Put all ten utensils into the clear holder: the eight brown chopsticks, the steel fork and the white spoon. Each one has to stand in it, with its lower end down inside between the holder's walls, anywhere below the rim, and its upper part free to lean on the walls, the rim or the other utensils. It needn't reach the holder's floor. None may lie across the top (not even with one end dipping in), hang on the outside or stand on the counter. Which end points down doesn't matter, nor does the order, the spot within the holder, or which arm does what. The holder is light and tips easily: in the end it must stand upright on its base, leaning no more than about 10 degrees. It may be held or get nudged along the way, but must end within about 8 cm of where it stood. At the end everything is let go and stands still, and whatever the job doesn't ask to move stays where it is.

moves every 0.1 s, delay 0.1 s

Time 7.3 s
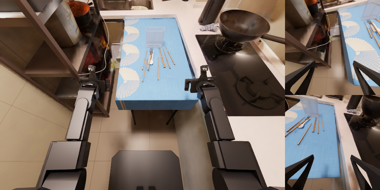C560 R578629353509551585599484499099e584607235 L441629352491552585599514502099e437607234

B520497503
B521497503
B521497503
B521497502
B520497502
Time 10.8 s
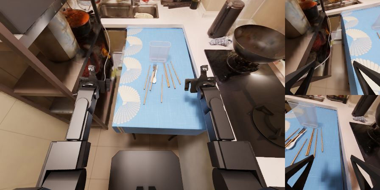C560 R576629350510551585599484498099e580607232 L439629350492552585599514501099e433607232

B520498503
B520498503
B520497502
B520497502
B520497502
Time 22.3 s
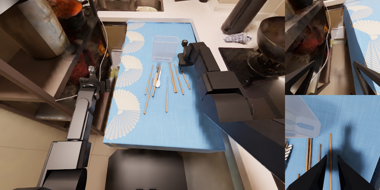C560 R561632380495595532599500516028e575583286 L438629350491552585599514502099e434606232

R498510497
R498509498
R498509498
R498508498
R498507498
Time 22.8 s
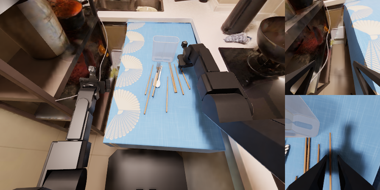C560 R562634379495595532599500516028e575583286 L438629350491552585599514502099e434606232

R498506498
R498506498
R498506498
R498506498
R498506498
R498506498
R499505498
R499504498
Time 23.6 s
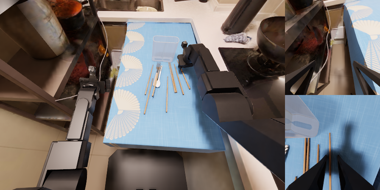C560 R562634380495595532599500516028e575583286 L438629350491552585599514502099e434606232

R499504498
R499504498
R500504498
R499504498
R499504498
R499504498
R500504499
R499504498
R499503498
R499501498
R499501498
hold
R499501499500500500472
R499501499500500500472
R500501499500500500484
R500502498
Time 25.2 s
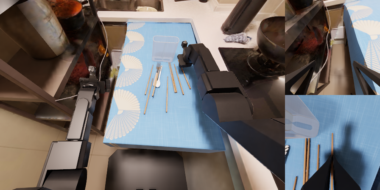C560 R562634380495595532599500516004e575583286 L438629350491552585599514502099e434606232

hold
R499502499
R499496494
R499489489
R497474484
R495460482
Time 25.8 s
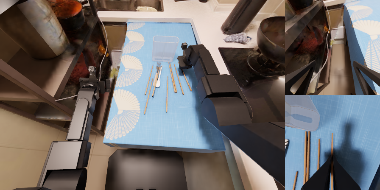C560 R562633373497596526599499516004e575587281 L438629350491552585599514502099e434606232

R490441482510500502496
R489431479515501503496
R484425480526502504496
R480424483534503504496
R480425489537503504496
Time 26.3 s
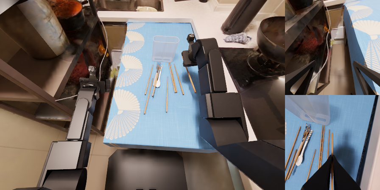C560 R557609362495589545599498514004e574596269 L438629351491552585599514502099e434606232

R482426494536502504496e491513480
R484430506534503504496e492506493
R484436514533503503496
R483451521527501503496
R485461524522501503496
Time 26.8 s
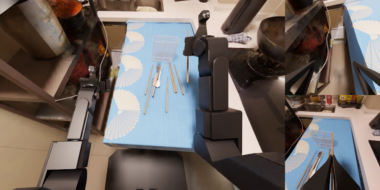C560 R549577365494547588600500507004e568601261 L438629351491552585599514502099e434606232

R494478516512501501496
R496490509504500501496e502497509
R498496504e504498505
R499496504
R503496504
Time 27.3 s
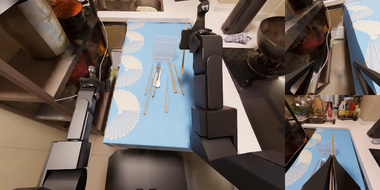C560 R547573368495538592600500506004e566601262 L438629351491552585599514502099e434606232

R502496504
R502496504
R501497503
hold
hold
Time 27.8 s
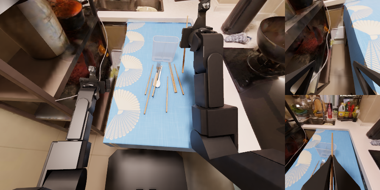C560 R547571369495537593600500506004e567600264 L438629351491552585599514502099e434606232

hold
R500487506504500500496
R500474513508501501496
R500458522512501501496
R499453528514502501496
R499452537516502502496
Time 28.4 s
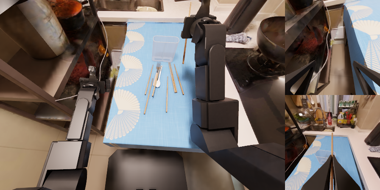C560 R547559375495524597600500505004e567597270 L438629351491552585599514502099e434606232

R497455544518501503496e502475537
R496469552519502503496e501475535
R496483556519502501497
R496517545513502501496
R496539533508501501496
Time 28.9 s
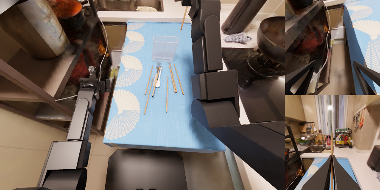C560 R548537397499484599600503501004e566586285 L438629351491552585599514502099e434606232

R493553516
R493556506496499501496
R492552497497499501496
R491551495497499501496e501512487
R491553495497499501496e502511487
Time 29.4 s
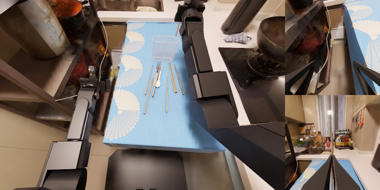C560 R548555403501478597600504500004e566587284 L439629351491552585599514502099e434606232

R491553494497499498496
R496555494497500499496
R496555494
R495550495497499500496
R494545495497499500496
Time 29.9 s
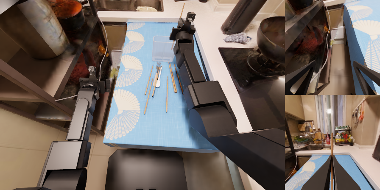C560 R546575401501477597600504500004e566591279 L438629350491552585599514502099e434606232

R494535496
R494531496497499500496
R494521497498499501517
R494513497498499501517
R493508497498499501515e501502499
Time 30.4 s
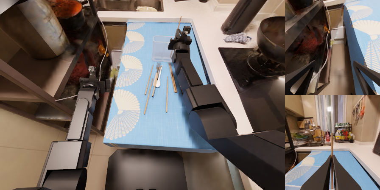C560 R547586400501479598600503500012e566592278 L438629350491552585599514502099e434606232

R493506497
R493505497
R498505498
R499505498
R498503499
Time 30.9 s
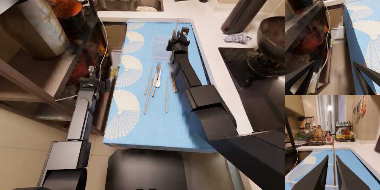C560 R545588399500480598600505501020e566592278 L439629350491552585599514502099e434606232

hold
hold
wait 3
R498498485
R496496471
R497497458497500500500
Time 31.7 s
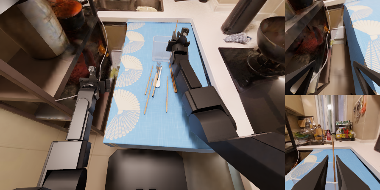C560 R544588396500482598600506501020e566593275 L439629350491552585599514502099e434606232

R498497455493500499500
R503496464485499498500
R506501475477498498500
R512504483475498498500
R513508486475498498500
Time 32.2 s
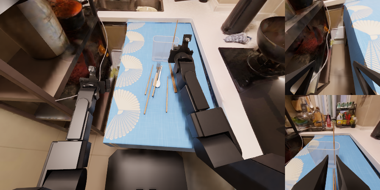C560 R545596378498522598600503502020e570601260 L439629351491552585599514502099e434606232

R514517490474498497505
R514522492473498497505
R514522497472498498500
R513523500472498498500
R513529502471499497500
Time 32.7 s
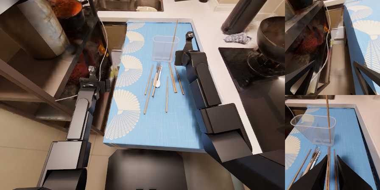C560 R550607372496564577600501505024e576598264 L439629351491552585599514502099e434606232

R513536500469499497500
R509534501471499498500
R508529503473499498500
R505530503484500499500
R503533504495501499500
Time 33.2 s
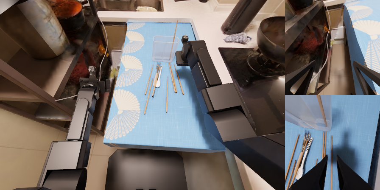C560 R555620372497592538600500508024e578590277 L438629350491552585599514502099e434606232

R500527498
R500519495497500500500
R498507499e502499502
R499503501
R499503502
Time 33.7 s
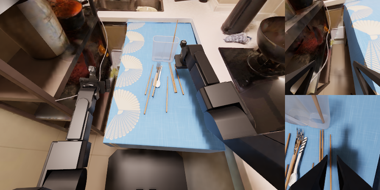C560 R554627371497593536600500508024e578589278 L439629351491552585599514502099e434606232

R504502502
R503503501
R502502501
R501501501
hold
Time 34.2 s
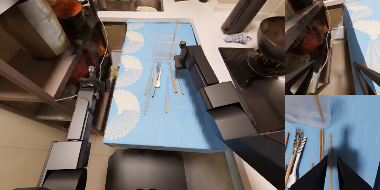C560 R554627371497593536600500508024e578589278 L439629351491552585599514502099e434606232

hold
hold
hold
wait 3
R499505500
R497508500
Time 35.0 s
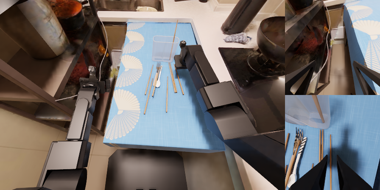C560 R554627371497593537600500508024e578589278 L439629351491552585599514502099e434606232

R497514499
R496518498
R496518497
R496517496
R495513496
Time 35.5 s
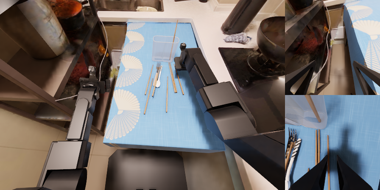C560 R556631372498593537600499506024e578589278 L439629351491552585599514502099e434606232

R494512496
R493509497
R493507497
R493507496
R493508496
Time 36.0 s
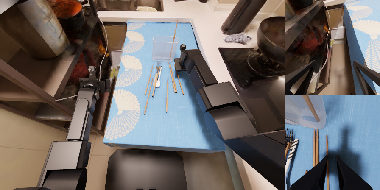C560 R556633372499593538600499506024e578589278 L439629351491552585599514502099e434606232

R493508496498498500476
R493508496498498500476
R495507496498499500488
R500507496
R500506497
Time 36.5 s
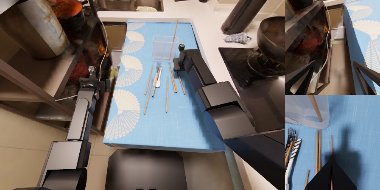C560 R555633372498593537600499508000e577589279 L439629351491552585599514502099e434606232

R499506497
R499499495
R499491494
R498476492
R497462493
R494441498514500501500
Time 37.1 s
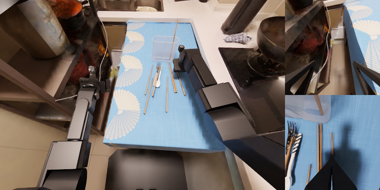C560 R553630367497595531600500508000e578590276 L439629351491552585599514502099e434606232

R495429500523501501500
R494425495529501501500
R492424495532501502500
R491421499534501502500e505509484
R491421500534501502500e502507489
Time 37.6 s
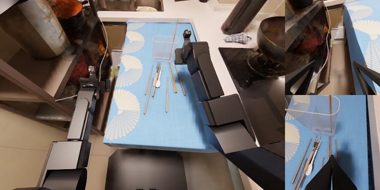C560 R549604366496578563600501506000e578595269 L439629351491552585599514502099e434606232

R492427504533501501500
R489434505531501502500
R490448507525501502500
R489456508521500502500
R495472505513500501500
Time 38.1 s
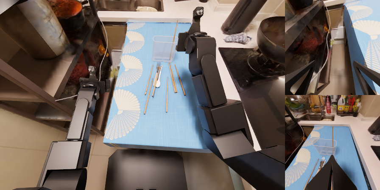C560 R546577371497540592600501503000e577597266 L439629351491552585599514502099e434606232

R498483501506500501500
R500488499504500500500
R500488499504500500500
R500488499503500500500
R500487499503500500500
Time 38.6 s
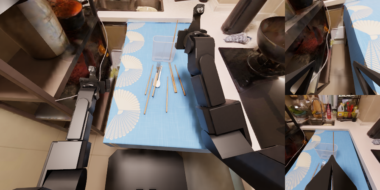C560 R545575371497535594600501503000e576597266 L439629351491552585599514502099e434606232

R500489499503500500500
R500492500
R500495500
R500498500
hold
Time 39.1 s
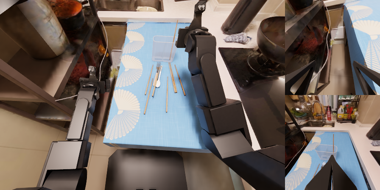C560 R545572371497533594600501503000e576597267 L439629351491552585599514502099e434606232

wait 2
R503514501497500500500
R506527501494500500500
R511547501486499499514
R513563501478498498508
R519572501472499496513
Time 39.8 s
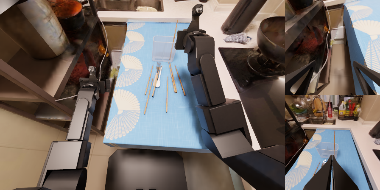C560 R545579372495541591600501505005e577596267 L439629351491552585599514502099e434606232

R520572501470499497506
R519565502471499497514
R520558504472499497511
R517552502472499497510
R516549500472499497505
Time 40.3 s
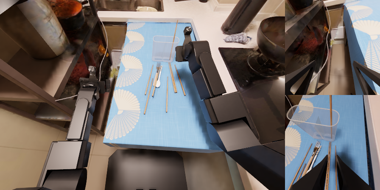C560 R550607371494578562600500510023e580593272 L439629351491552585599514502099e434606232

R513542500477499498500
R512539500481500497500
R508538497488500498500
R504536496494500500500
R503526495497500500500
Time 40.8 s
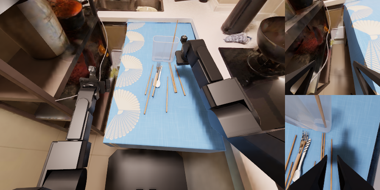C560 R555622373497592538599499511026e581587280 L439629351491552585599514502099e434606232

R502517494497500500500
R500512495
R501512495
R501512495
R501512495
R501510495
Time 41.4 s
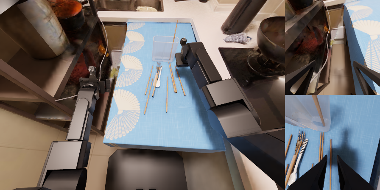C560 R555625373497593537599499511026e581587280 L439629351491552585599514502099e434606232

R500506497
R500503499
hold
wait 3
R499506500
R498510500500501500500
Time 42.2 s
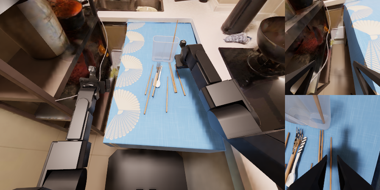C560 R555627372497593537599499511026e580587279 L439629351491552585599514502099e434606232

R498515499
R497517498
R497515498
R499513499
R498509500
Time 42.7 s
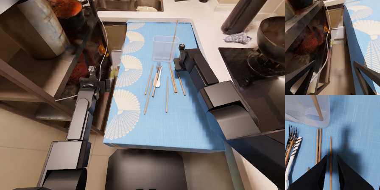C560 R555632372497593537599499510026e580588279 L439629351491552585599514502099e434606232

R498507500
R497504500
R497503500
R497503500
R497503500
R497503500
R497503500
R497503500
R497503500
R497503499
R498503499
R498503499
R498503500
R498503499
R498503499499500500473
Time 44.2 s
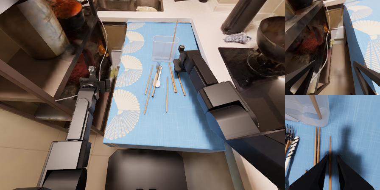C560 R555634372497593537599499510026e579588279 L439629351491552585599514502099e434606232

R498503500499500500473
R502502500499501500485
R504502499
R504502499
R503502500
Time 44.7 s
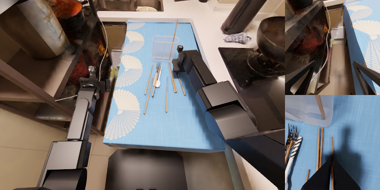C560 R553634372496593536599500511004e579588279 L439629351491552585599514502099e434606232

R502502500
R503502499
R503503499
R502502500
R502502499
R503502500
R503502500
R503502499
R503502499
R502503499
R502502500
R502502500
R502502499
R502495498
R502488497
R499472495
R498459495
R495441497514500501497
R493432497522500502497
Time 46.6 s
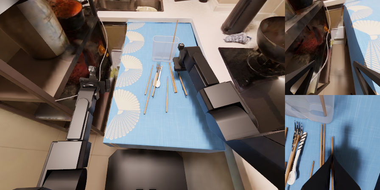C560 R553624369497593536600500509004e580590276 L439629351491552585599514502099e434606232

R490428493528500502497
R491424494532501502497
R489421498534501503497
R489423499533501503497
R488430503531501503497
